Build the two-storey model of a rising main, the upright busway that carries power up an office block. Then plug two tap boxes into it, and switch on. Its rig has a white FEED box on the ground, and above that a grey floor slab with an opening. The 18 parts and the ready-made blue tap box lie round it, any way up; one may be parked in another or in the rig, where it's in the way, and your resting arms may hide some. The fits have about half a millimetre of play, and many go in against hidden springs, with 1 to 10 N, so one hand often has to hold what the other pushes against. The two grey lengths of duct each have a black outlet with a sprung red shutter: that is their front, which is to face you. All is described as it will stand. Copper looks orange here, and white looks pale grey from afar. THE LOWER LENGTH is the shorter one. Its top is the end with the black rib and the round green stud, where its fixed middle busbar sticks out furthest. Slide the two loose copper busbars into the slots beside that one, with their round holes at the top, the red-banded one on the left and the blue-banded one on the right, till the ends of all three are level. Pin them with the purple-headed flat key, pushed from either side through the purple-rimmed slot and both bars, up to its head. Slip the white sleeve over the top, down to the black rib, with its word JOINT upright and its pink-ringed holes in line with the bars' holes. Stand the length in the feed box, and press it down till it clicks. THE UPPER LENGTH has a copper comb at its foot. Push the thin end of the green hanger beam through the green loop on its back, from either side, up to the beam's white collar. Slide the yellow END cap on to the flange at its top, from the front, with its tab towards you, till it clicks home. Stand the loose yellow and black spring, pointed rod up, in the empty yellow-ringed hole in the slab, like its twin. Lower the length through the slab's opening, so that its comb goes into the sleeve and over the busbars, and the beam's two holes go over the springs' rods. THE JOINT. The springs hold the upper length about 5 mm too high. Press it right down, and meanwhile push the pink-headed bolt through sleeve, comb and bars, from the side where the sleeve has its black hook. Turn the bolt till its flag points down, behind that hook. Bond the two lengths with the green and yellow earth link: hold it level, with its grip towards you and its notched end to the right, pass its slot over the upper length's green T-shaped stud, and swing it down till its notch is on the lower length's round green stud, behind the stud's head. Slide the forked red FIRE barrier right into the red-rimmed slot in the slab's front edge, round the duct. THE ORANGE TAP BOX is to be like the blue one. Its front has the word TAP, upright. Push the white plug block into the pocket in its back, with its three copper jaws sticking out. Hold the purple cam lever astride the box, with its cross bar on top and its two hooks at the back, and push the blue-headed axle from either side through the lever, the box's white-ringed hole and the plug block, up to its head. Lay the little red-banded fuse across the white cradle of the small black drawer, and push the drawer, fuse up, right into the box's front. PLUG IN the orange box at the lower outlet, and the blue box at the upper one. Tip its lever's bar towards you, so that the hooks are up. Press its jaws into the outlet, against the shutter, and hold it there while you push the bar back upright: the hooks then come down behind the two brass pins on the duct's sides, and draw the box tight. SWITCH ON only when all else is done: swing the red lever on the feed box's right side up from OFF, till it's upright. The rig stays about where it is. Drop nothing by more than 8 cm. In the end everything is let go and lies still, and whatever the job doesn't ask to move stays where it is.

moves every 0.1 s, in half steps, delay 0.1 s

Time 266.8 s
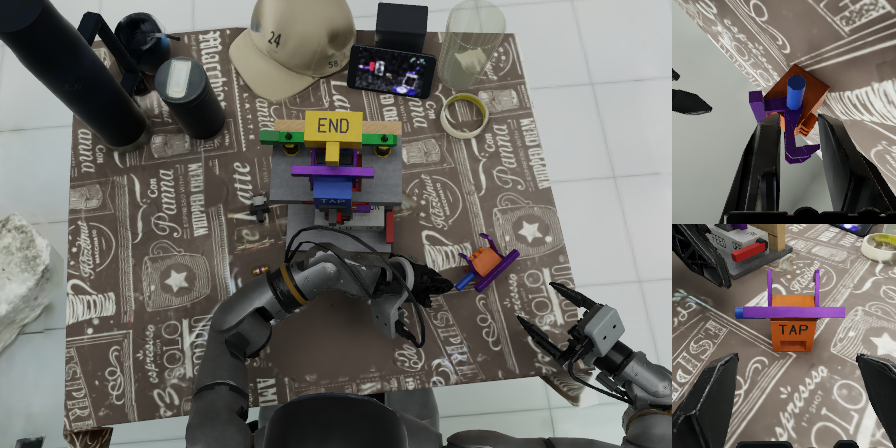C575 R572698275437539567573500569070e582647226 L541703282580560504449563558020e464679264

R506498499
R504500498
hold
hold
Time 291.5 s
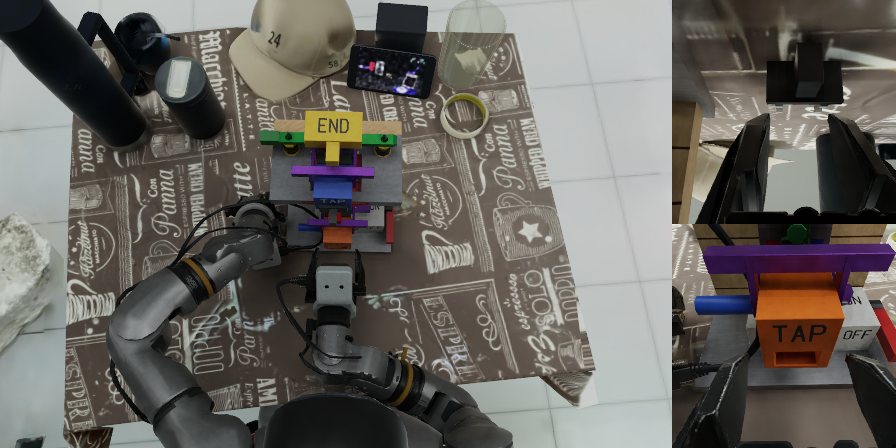C575 R498701295503540592600500496057e537694236 L462713321488575565402500482032e437662261

hold
hold
L500496496
L501492494
L503484486
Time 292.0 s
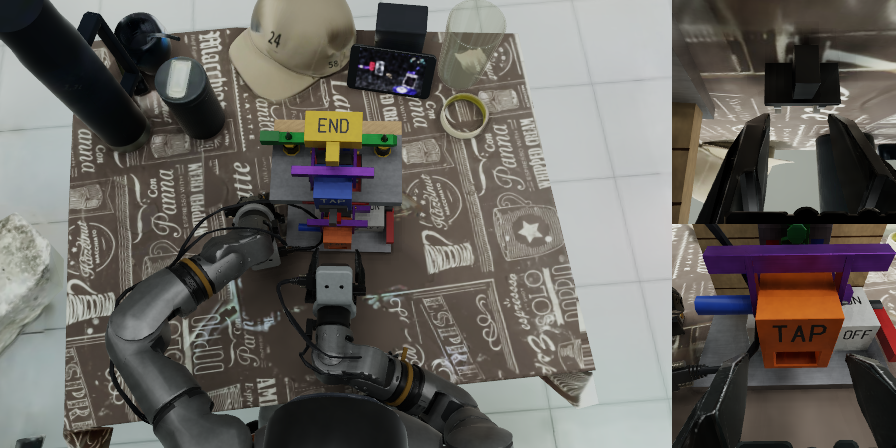C575 R498701295503540592600500496057e537694236 L462713321488575565401500483032e437661261

L506476480
L509478487
L510488497
L506494503
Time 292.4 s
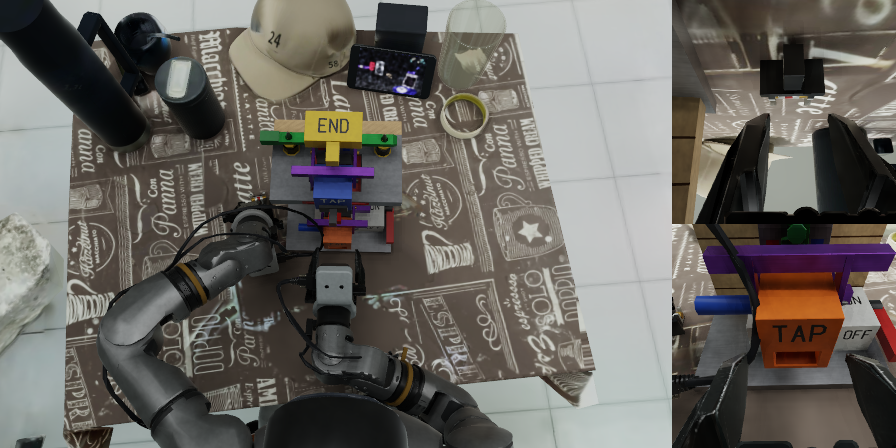C575 R498701295503540592600500496057e537694236 L462711318488575565401498483032e435660260

L504494502
L504494502
L504494502
L504494502
L502496502
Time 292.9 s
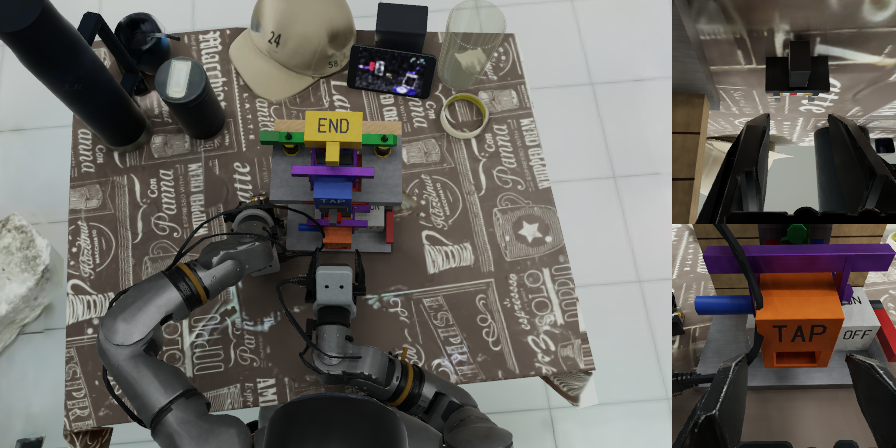C575 R498701295503540592600500496057e537694236 L462710318488575565401499483032e435660260

hold
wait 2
L503502486476500496494
L506504472455500492494
L508510459439502489500
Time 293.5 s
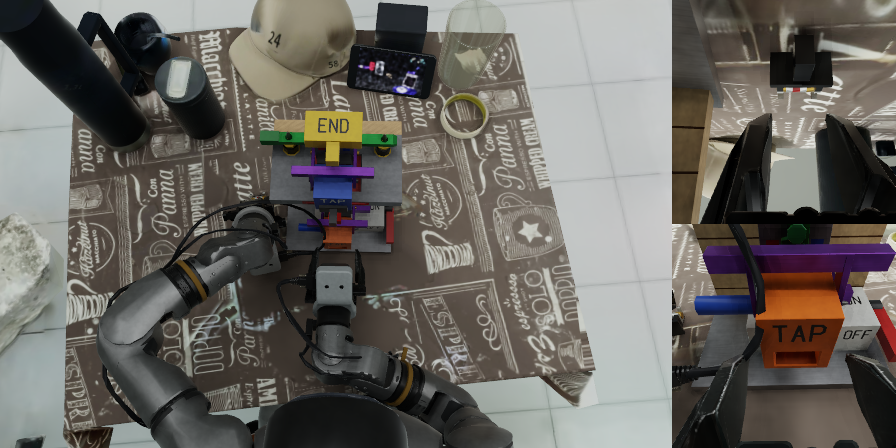C575 R498701295503540592600500496057e537694236 L463709318490579560401500483028e436659261

L508516451433502486500
L505514464455502490500
L502510478476500496500
L497508488492500499500
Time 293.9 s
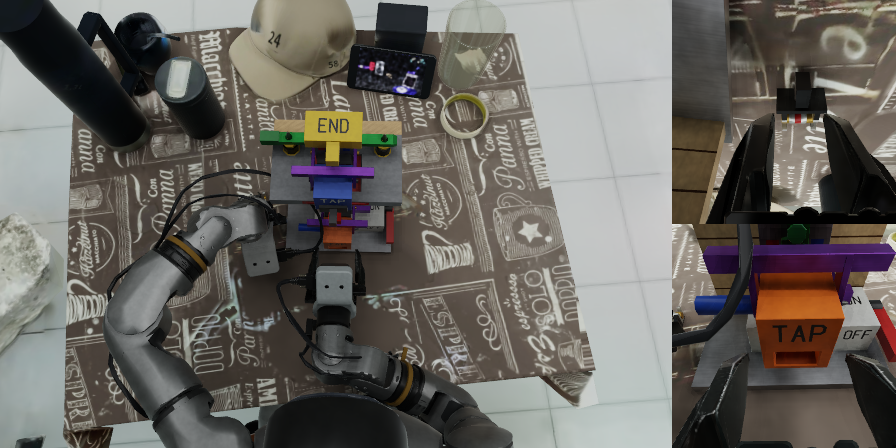C575 R498701295503540592600500496057e537694236 L464710312495594534401501484027e439655264

L499506494
L498504496
L496504496
L498504496
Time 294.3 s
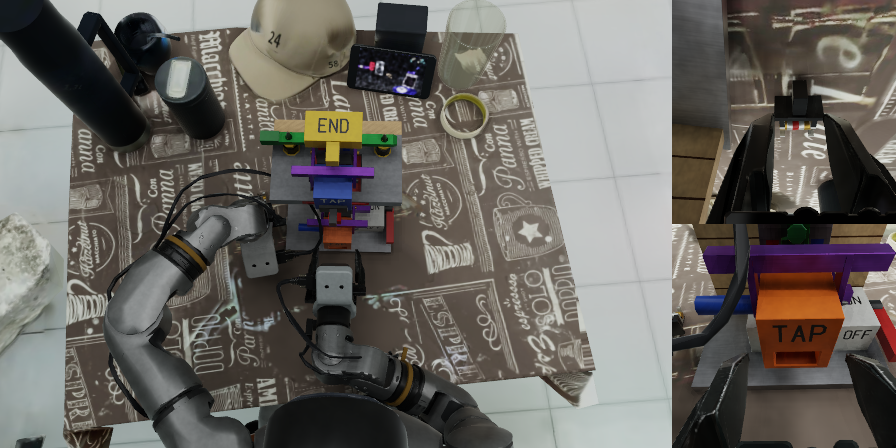C575 R498701295503540592600500496057e537694236 L464710312495594532401501484027e439655264

hold
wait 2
L498512504500500500491
L497520506500500500491
L497522508500500502495
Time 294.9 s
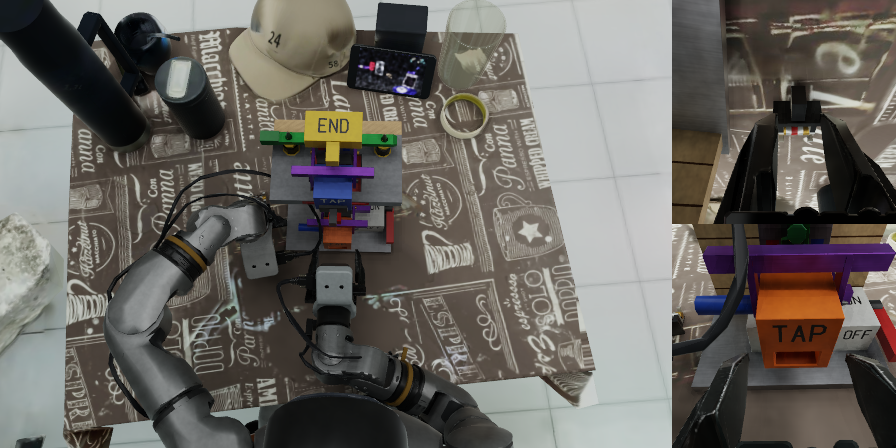C575 R498701295503540592600500496057e537694236 L464712311496595531401501483021e439655264

L497518508
L497514506
L497514506
L500514504
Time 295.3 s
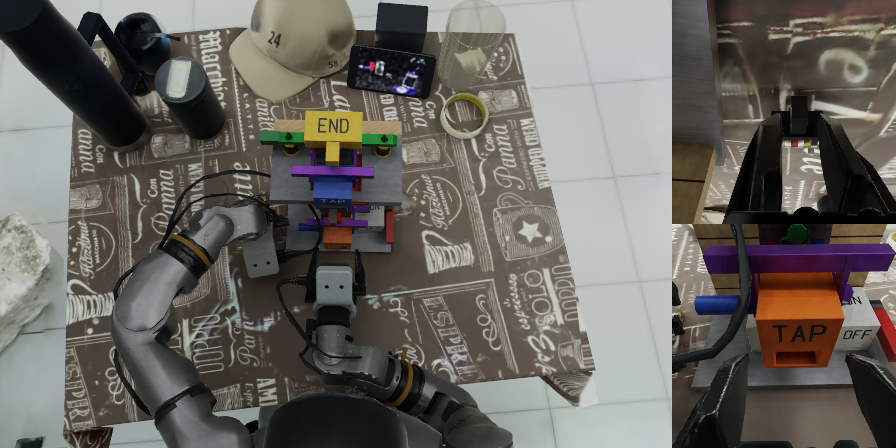C575 R498701295503540592600500496057e537694236 L464715312495595531401501483018e441656265

L499514506
L498510504
L498504502
L500502500
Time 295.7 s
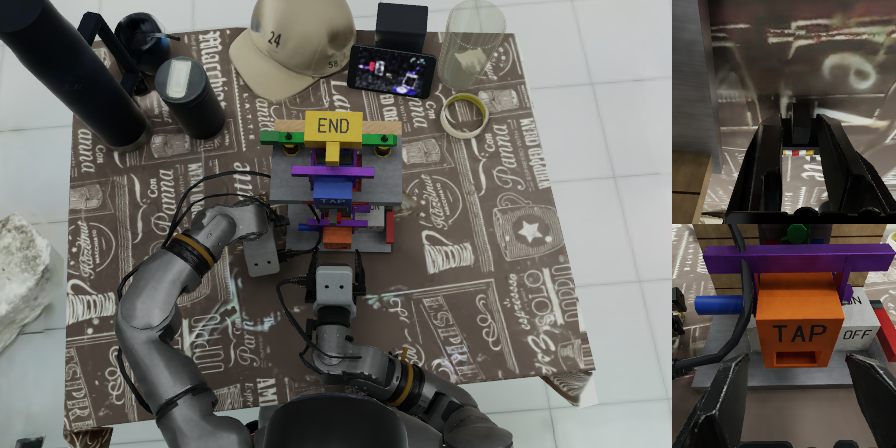C575 R498701295503540592600500496057e537694236 L464716313495595531401501483018e442657265

hold
L498502502502500502495
L498502502502500500495
hold
hold
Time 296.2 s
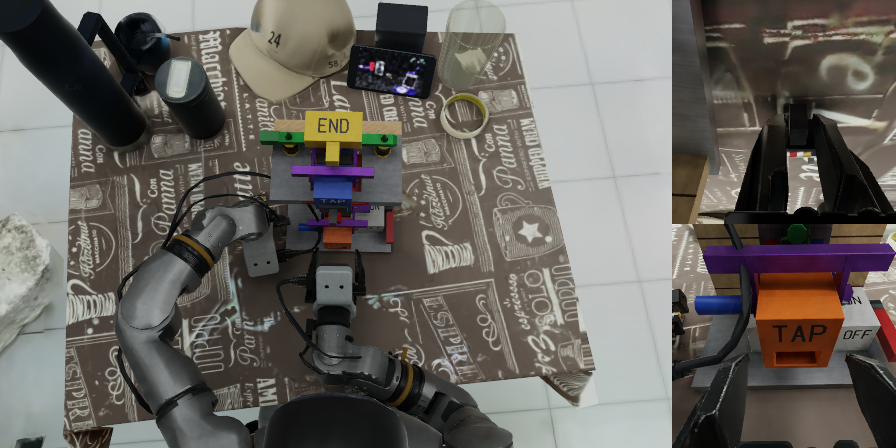C575 R498701295503540592600500496057e537694236 L463717313495595531402500483014e441658265

hold
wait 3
L500502500500500500495
L500502500500500500495
hold
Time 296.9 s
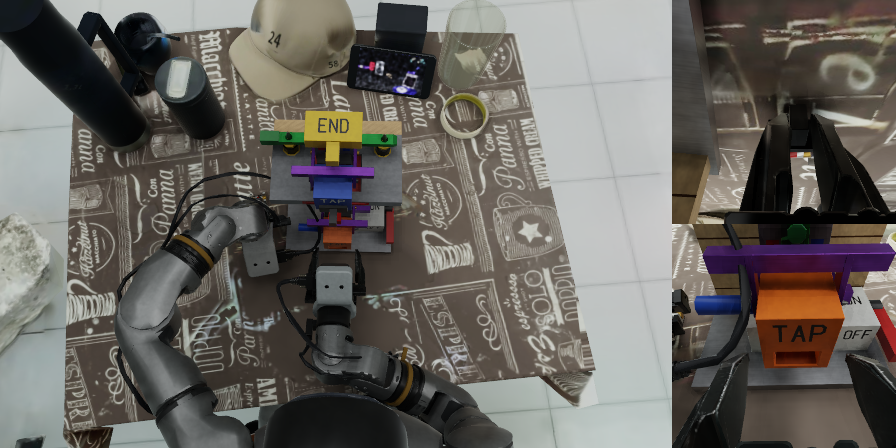C575 R498701295503540592600500496057e537694236 L463717313495595532401501483012e441658265

hold
hold
hold
L502500500498500500491
L502500500498500500491
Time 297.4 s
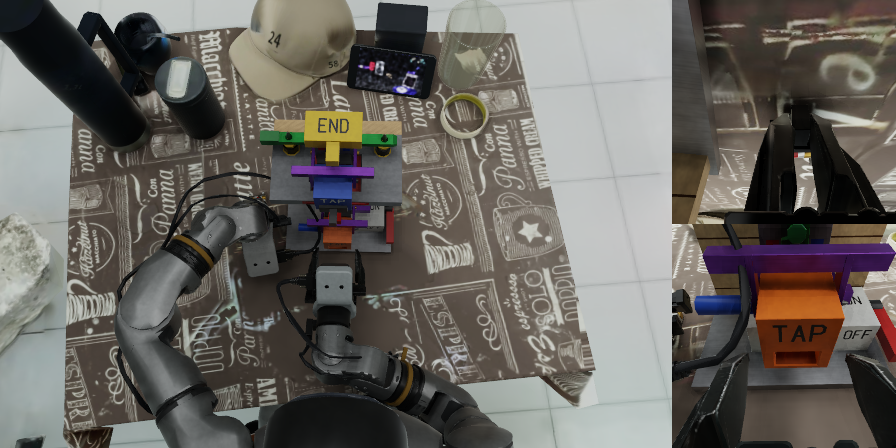C575 R498701295503540592600500496057e537694236 L463717313495595532401501483009e441658265

L502500500498500500492
L502500498500500500492
L500500498500500500492
L500500500
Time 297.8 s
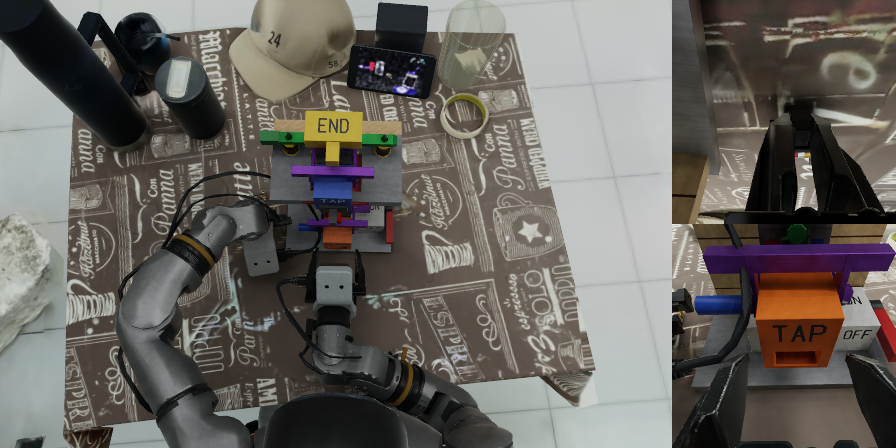C575 R498701295503540592600500496057e538694236 L463717313495595532401500483009e442658265

hold
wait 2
R506500499492488501500 L500480498
R510500495484478503500 L500460496498498500492
R545498490486480505500 L499462486496486498492
